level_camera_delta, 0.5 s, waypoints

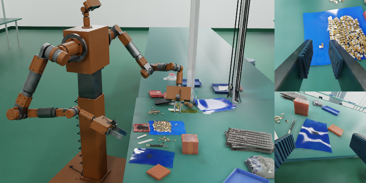R -80 759 1413, 88 36 -30, -21 -28 -94, 88. L 259 782 1779, -10 81 -57, -98 0 18, 24. Camera 875, 0 34 94, 100 0 0

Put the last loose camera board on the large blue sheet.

done
